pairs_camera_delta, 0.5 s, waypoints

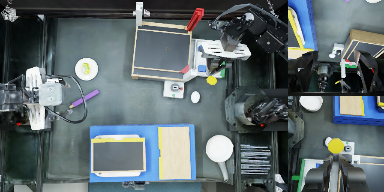R 227 -80 643, -17 51 85, -98 -2 -18, 11. L -222 8 552, 47 1 88, -12 -99 8, 64. Camera 848, 2 -8 -100

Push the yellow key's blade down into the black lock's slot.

R: position x=-60 y=+37 z=-37 rotation rx=-17.0 ry=-6.2 rz=-5.2 grip=-11 | L: position x=+2 y=+1 z=+1 rotation rx=+0.0 ry=-0.3 rz=+0.3
